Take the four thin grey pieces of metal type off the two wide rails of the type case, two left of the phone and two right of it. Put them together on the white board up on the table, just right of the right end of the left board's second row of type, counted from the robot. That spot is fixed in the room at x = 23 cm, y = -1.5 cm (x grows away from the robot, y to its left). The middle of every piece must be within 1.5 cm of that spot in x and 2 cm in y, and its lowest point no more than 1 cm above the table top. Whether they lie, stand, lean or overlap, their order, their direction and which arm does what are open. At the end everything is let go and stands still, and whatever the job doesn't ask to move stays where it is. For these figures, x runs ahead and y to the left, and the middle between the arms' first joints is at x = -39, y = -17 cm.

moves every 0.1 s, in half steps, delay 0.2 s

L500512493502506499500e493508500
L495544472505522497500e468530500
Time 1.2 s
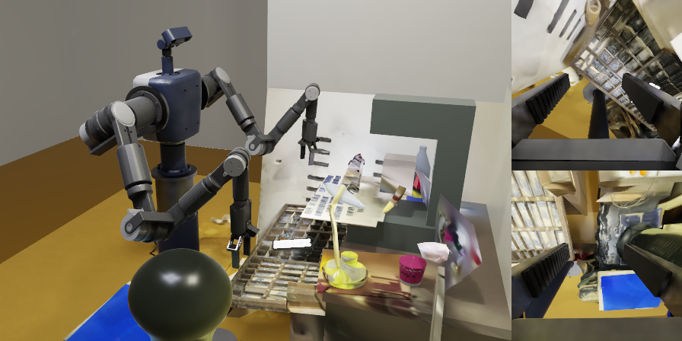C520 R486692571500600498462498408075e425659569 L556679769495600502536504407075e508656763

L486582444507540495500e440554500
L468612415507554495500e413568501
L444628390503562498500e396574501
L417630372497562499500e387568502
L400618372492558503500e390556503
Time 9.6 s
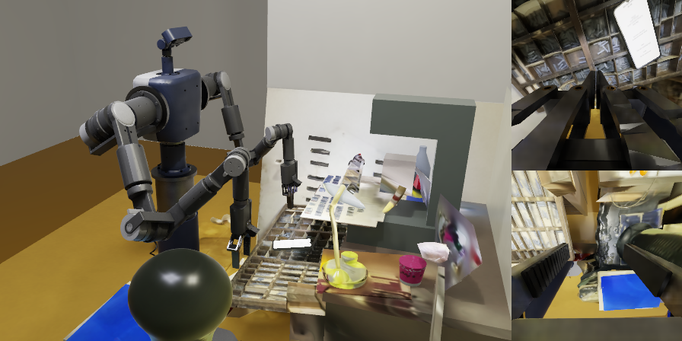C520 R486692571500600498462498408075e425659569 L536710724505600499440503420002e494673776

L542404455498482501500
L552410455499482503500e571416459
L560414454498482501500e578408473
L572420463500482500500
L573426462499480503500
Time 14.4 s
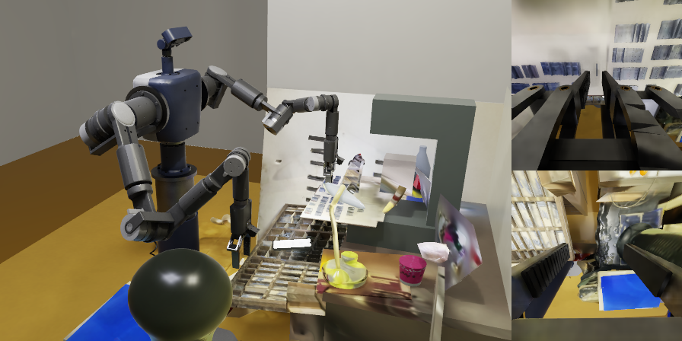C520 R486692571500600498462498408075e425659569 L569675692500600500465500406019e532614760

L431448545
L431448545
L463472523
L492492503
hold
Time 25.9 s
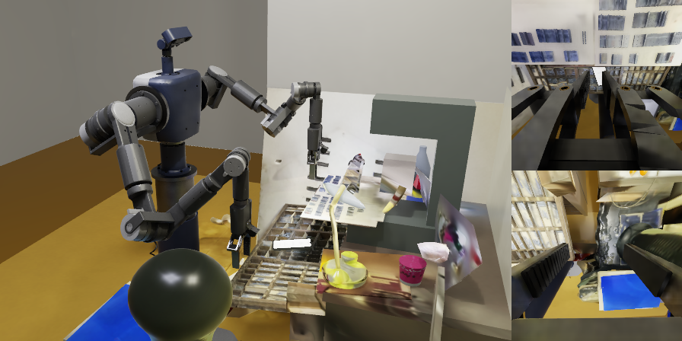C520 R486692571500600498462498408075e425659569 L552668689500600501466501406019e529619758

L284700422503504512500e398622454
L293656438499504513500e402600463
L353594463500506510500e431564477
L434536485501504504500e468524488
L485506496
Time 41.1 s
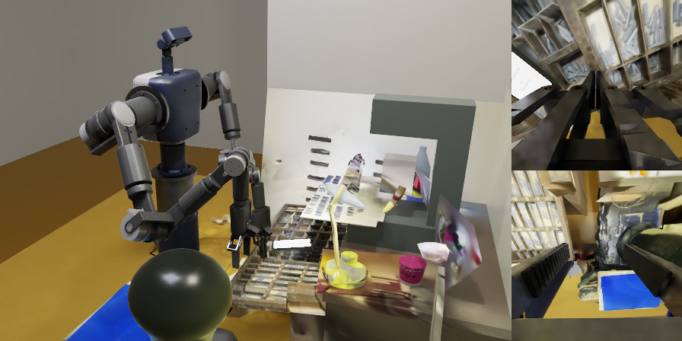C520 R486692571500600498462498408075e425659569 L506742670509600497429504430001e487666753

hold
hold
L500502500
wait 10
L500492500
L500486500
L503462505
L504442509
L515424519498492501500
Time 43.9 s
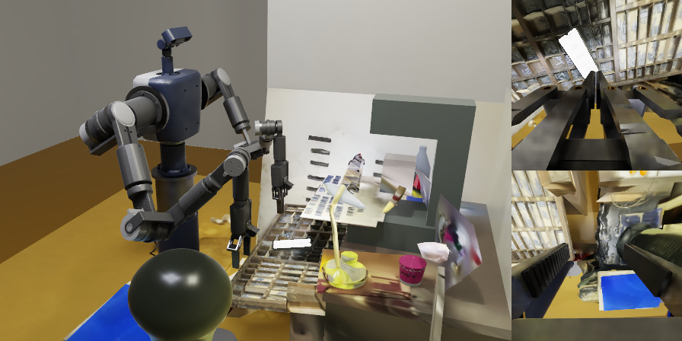C520 R486692571500600498462498408075e425659569 L524697683503600499448501415002e505652752

L578426505499482503500e573412511
L591428508503484501500
L588428505500482500500
L587426513499490498500e553408514
L589428524e557404526
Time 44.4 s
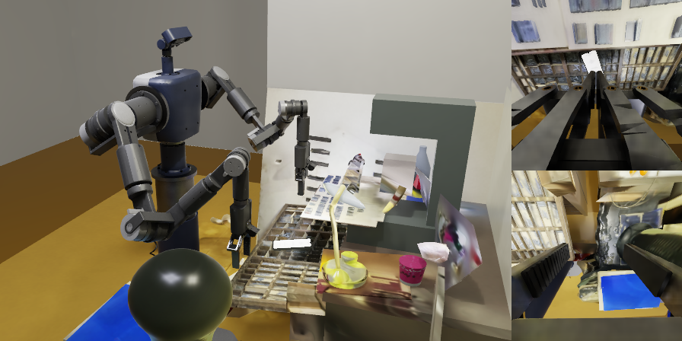C520 R486692571500600498462498408075e425659569 L544679685500600500463500407002e520633752

L562456523
L520484508
hold
hold
L519516504e505496507
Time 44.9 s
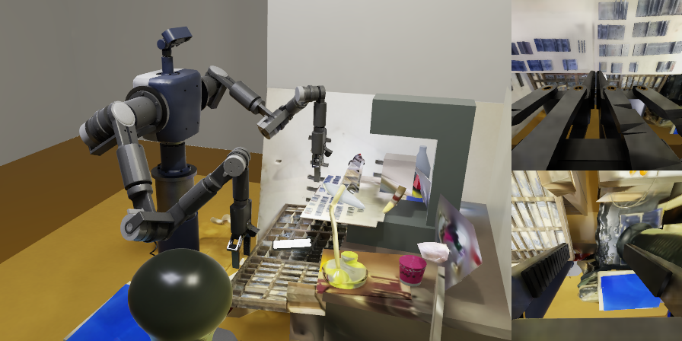C520 R486692571500600498462498408075e425659569 L558668689501600500466500406002e528618755

L562550516e516488520
L593572533e524482532
L580558539e518484526
L539524524e508492512
L508504509
hold
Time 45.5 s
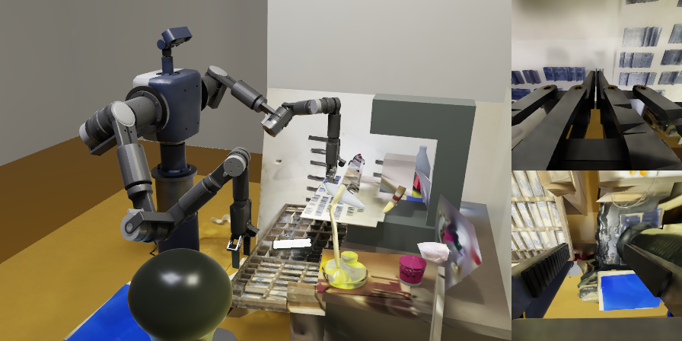C520 R486692571500600498462498408075e425659569 L573680694500600500466500406002e531616760

hold
hold
hold
L500498500500500500509
L500496500500500500509
L500482500500500500506
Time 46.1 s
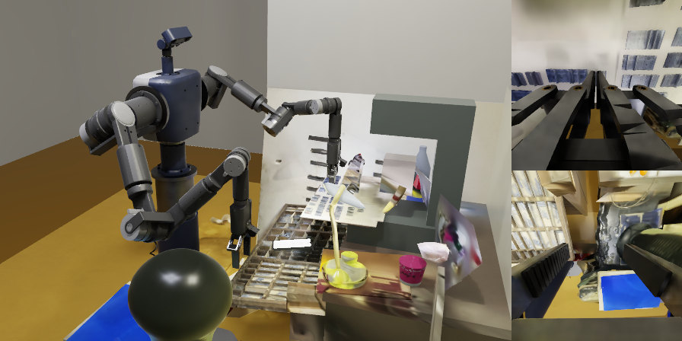C520 R486692571500600498462498408075e425659569 L574680694501600500466500406003e532616760

L502468499
L480456506
L455448516
L451458517
L455468516
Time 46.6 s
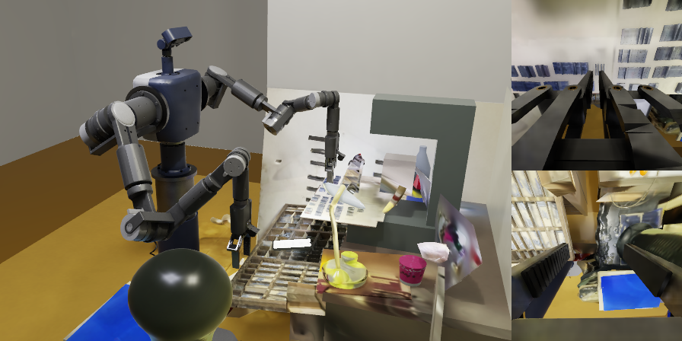C520 R486692571500600498462498408075e425659569 L570672695501600500465501406009e532614761

L455470516
L455470516e506508515
L476482507e505500511
L498496504
hold
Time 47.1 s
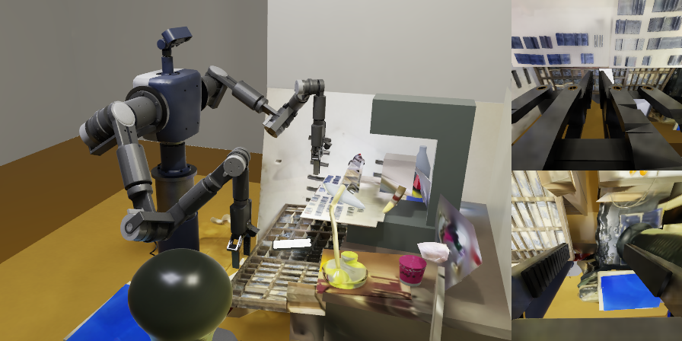C520 R486692571500600498462498408075e425659569 L558663699500600499465500406009e533618765

hold
hold
hold
hold
hold
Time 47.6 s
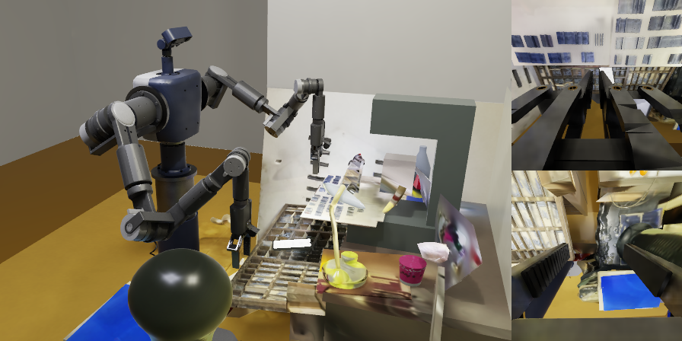C520 R486692571500600498462498408075e425659569 L558663699500600500465500406009e533618765

hold
hold
hold
hold
hold
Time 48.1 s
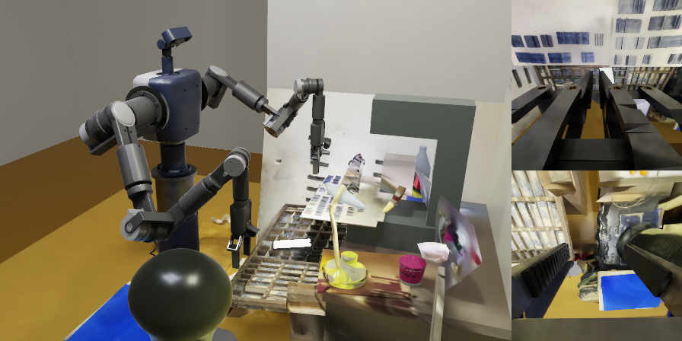C520 R486692571500600498462498408075e425659569 L558663699500600500465500406009e533618765

hold
hold
hold
hold
hold
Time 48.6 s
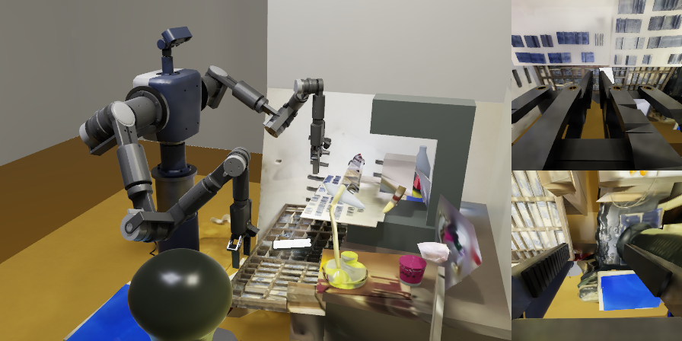C520 R486692571500600498462498408075e425659569 L558663699500600500465500406009e533618765

done
